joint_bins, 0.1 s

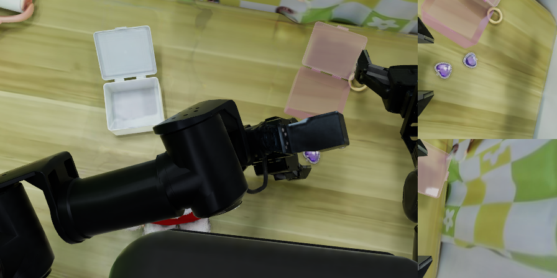R joints 14 -8 -1 -122 -5 54 5, 454 -237 152, 79 10 -60, 13 -99 0, 107. L joints -17 14 -63 -111 1 71 -23, 285 -107 88, 15 -53 -84, -96 -26 -1, 58. Camera 157 29 920, 15 2 -99, 12 -99 0

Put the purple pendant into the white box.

128 128 128 128 128 128 128 255 128 125 127 137 128 122 130 138
